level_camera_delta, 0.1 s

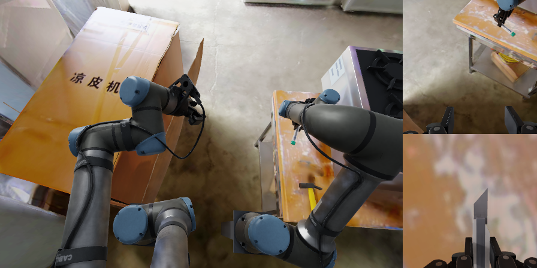R 561 1038 502, 0 100 0, 92 0 -40, 20. L 1 660 390, 54 79 29, 48 0 -88, 60. Camera 1052, 1 91 41, 100 -2 0

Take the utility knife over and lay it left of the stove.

R500496500500500500539 L500500500500500500501
